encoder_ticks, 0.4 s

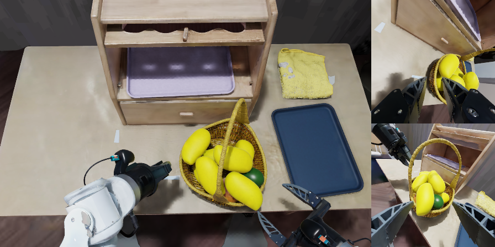R joints -154 -65 123 -135 14 -2 43, 260 -219 163, 69 58 -42, 71 -67 23, 82. L joints 106 -88 -80 -134 -96 54 72, 349 47 141, 53 -45 -72, 18 -78 61, 33. Camera 149 1 870, 41 -1 -91, -1 -100 1
300,1313,3446,516,2202,2025,2532,82,3251,1045,1136,520,957,2668,2872,33

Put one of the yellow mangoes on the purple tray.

301,1335,3427,505,2167,2034,2531,82,3226,1093,1200,524,932,2577,2919,32
